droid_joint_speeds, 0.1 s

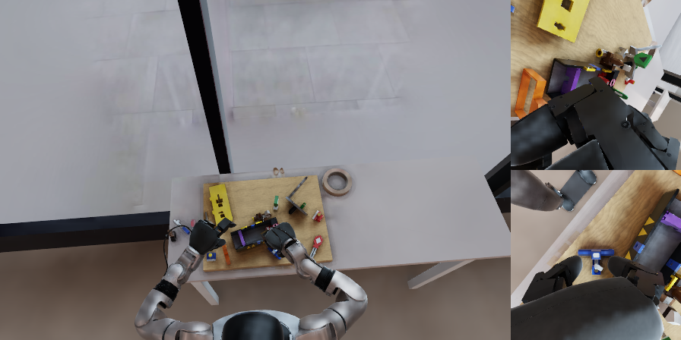R joints -33 -45 50 -17 -37 25 25, 281 -70 80, -9 9 -99, 72 70 0, 31, tips -12 57 127, -13 96 125, -47 34 57. L joints -22 53 -37 -2 29 -12 28, 316 77 144, 22 -72 -66, 50 -50 71, 62, tips 31 41 121, 33 114 127, 51 33 44. Camera -41 -21 1173, 49 0 -87, -3 -100 -2

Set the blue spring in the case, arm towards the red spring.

[0.02, 0.01, -0.03, -0.01, 0.00, 0.01, -0.02, 0.70, 0.000, 0.000, 0.000, 0.000, 0.000, 0.000, 0.000, 0.000, 0.000, 0.30, 0.20, 0.28, -0.09, -0.72, 0.08, -0.23, 0.37, 0.000, 0.000, 0.000, 0.000, 0.000, 0.000, 0.000, 0.000, 0.000]
